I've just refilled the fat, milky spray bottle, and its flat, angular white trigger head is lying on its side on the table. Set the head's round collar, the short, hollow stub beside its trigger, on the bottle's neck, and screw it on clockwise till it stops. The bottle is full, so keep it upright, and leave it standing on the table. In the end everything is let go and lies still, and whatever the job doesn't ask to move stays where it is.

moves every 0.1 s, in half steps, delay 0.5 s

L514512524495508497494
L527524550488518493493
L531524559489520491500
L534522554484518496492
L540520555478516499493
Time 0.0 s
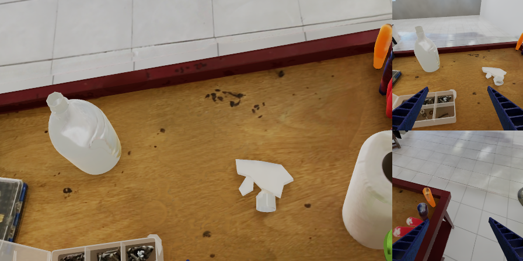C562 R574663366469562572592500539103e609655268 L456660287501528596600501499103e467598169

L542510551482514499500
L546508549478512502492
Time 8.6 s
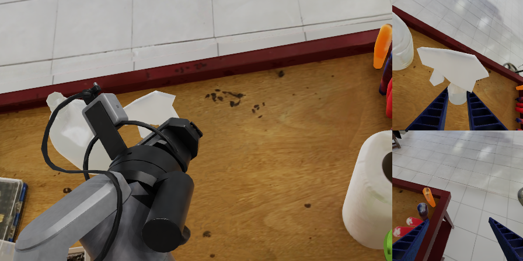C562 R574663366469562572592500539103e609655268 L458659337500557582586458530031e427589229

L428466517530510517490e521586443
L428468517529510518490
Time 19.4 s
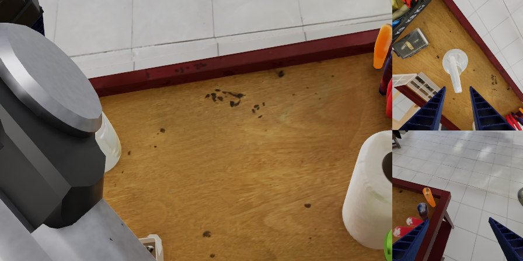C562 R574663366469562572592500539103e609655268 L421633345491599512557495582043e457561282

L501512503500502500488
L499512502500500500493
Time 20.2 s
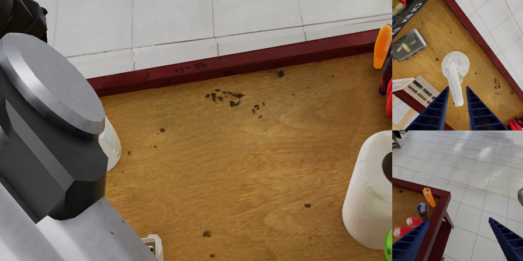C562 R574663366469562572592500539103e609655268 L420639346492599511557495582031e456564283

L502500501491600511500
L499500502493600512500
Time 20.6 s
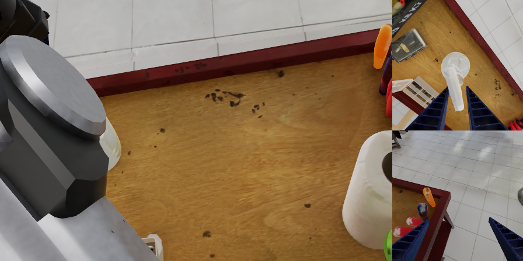C562 R574663366469562572592500539103e609655268 L420641346491599512568497574029e456565284

L502500501491600511500
L500500500491598511500
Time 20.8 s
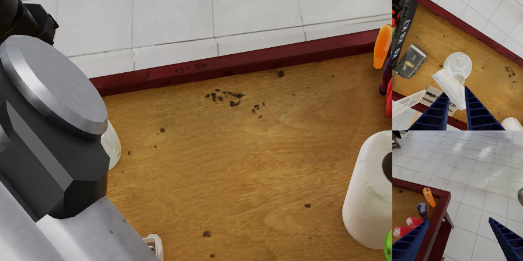C562 R574663366469562572592500539103e609655268 L420641346491599512594504534026e456565284

L503500499491598511500
L504500500491600511500
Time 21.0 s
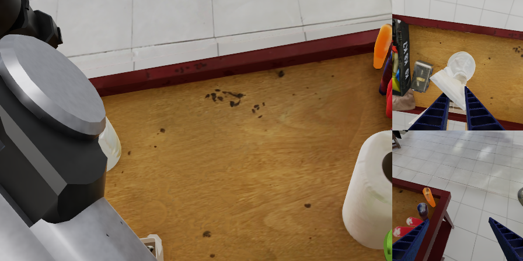C562 R574663366469562572592500539103e609655268 L420640346491599512599509496026e456564283

L503500502494600510500
L503500502494600510500
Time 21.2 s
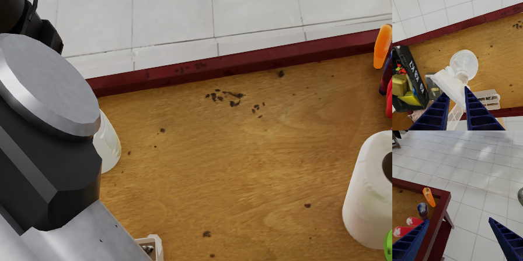C562 R574663366469562572592500539103e609655268 L420641346492599512591513459026e455563282

L503500499491600511500
L503500502491600511500
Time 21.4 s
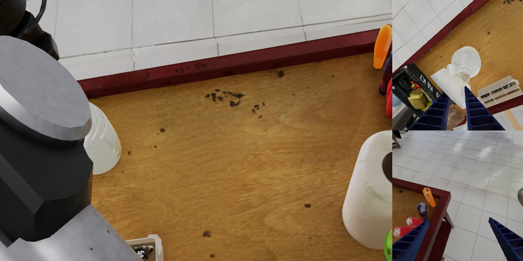C562 R574663366469562572592500539103e609655268 L420641345492599512575514435026e455562281

L502500501493600512500
L500502500493600512500
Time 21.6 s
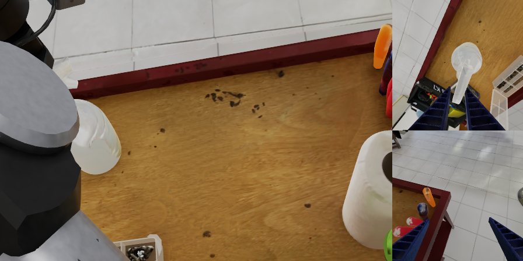C562 R574663366469562572592500539103e609655268 L421641345492599512545514412026e453561279

L502500501491600511500
L502500501491598511500
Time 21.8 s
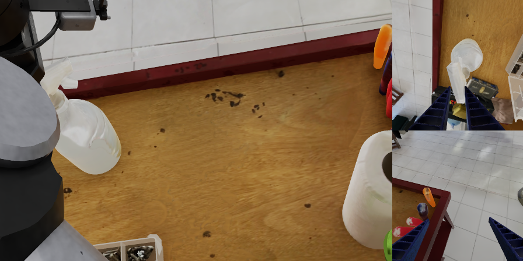C562 R574663366469562572592500539103e609655268 L421641345492599512508512401026e452560277

L500500500492598509500
L500502500492598509500
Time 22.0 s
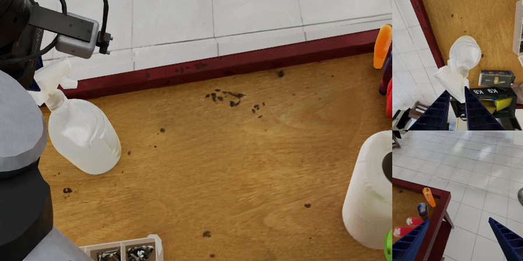C562 R574663366469562572592500539103e609655268 L420641345492599512461508408026e450560275

L500500500500500500500
L500500500500500500500
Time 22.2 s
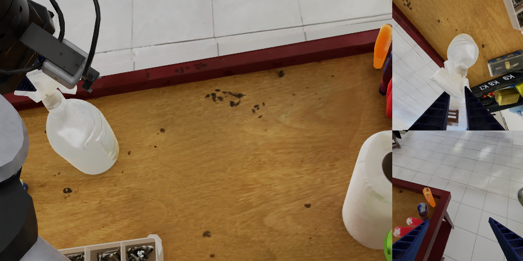C562 R574663366469562572592500539103e609655268 L420640345492599512429503430026e449560274

L502498501498526503500
L498500499499510502500
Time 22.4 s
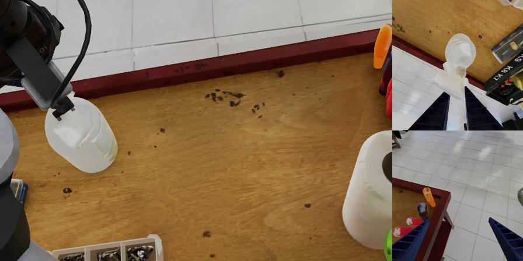C562 R574663366469562572592500539103e609655268 L420640345493599512412499453026e448561274

hold
hold
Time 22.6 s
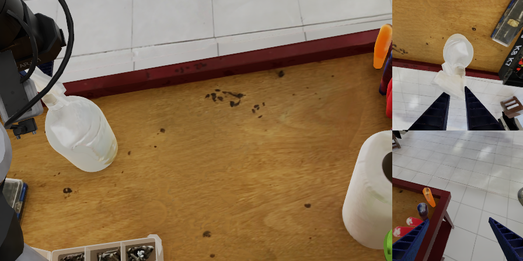C562 R574663366469562572592500539103e609655268 L420640345493599512409498459026e447561274

L495500502501484498500
L492500502502468497500
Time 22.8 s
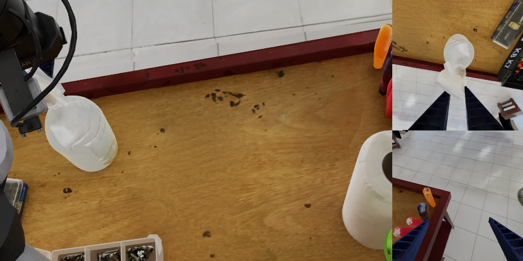C562 R574663366469562572592500539103e609655268 L421640345493599512405497470026e448561274

L495502502503452495500
L497502498504440493500
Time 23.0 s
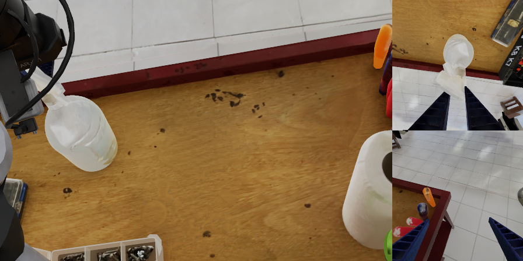C562 R574663366469562572592500539103e609655268 L420640345493599512405497468026e448561274

L499498502506438494490
L499498502506438494490
L502500501502466497479
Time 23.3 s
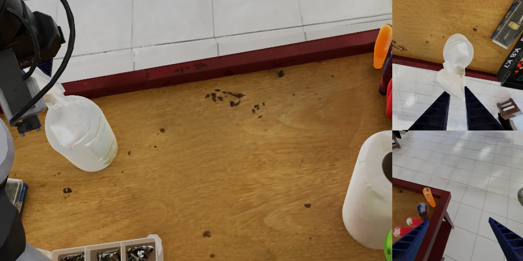C562 R574663366469562572592500539103e609655268 L420640346493599511411499454026e448562274

L500500500500494500484
L500500500500500500488
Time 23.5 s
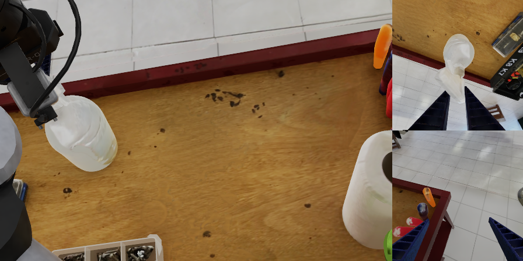C562 R574663366469562572592500539103e609655268 L419640346493599512425502434024e449561275

L500500500500500500488
L500500500500500500488
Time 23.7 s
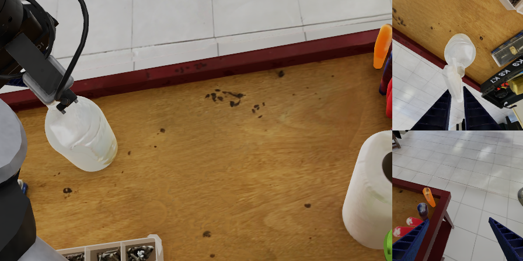C562 R574663366469562572592500539103e609655268 L420640346493599512439505421015e449561275

hold
hold
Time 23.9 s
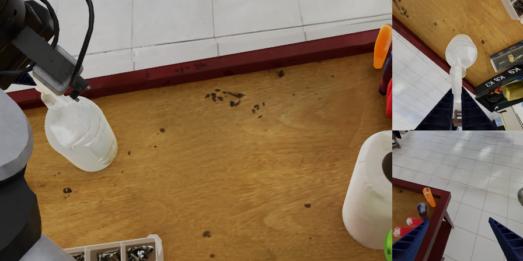C562 R574663366469562572592500539103e609655268 L420640346493599512440505420013e450561276

hold
hold
hold
L499504502
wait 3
L499514502
L499516502
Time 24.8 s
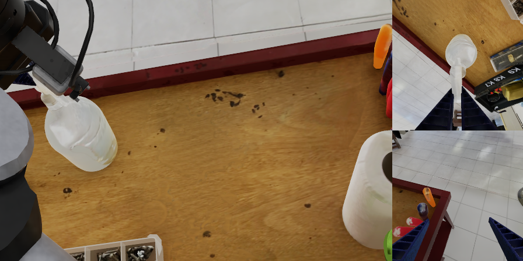C562 R574663366469562572592500539103e609655268 L420640346493599512440505420013e450561276

L500514500499512502490
L502514497496524503490
